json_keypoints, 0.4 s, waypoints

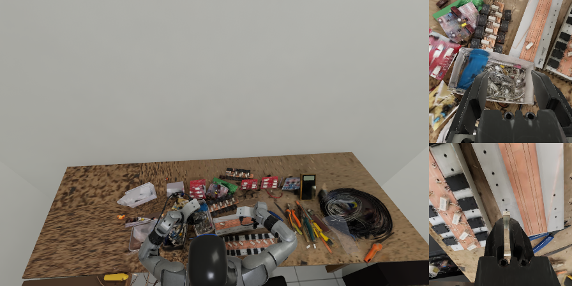R 263 -228 68, -2 1 -100, 97 -22 -2, 7. L 286 65 155, 34 -65 -67, -88 -48 2, 54. Camera -129 -13 1134, 68 -2 -74, -5 -100 -2
{"right": {"points": [265.0, -229.3, 188.0, 249.4, -224.8, 68.3, 276.2, -231.0, 67.7]}, "left": {"points": [244.6, 143.0, 236.2, 253.2, 46.9, 156.0, 318.1, 82.3, 154.5]}}

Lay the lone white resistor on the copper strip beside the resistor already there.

{"right": {"points": [281.5, -164.8, 191.4, 271.2, -162.6, 71.4, 290.4, -168.1, 71.3]}, "left": {"points": [244.6, 143.2, 236.2, 252.8, 46.8, 155.9, 318.7, 82.8, 154.5]}}
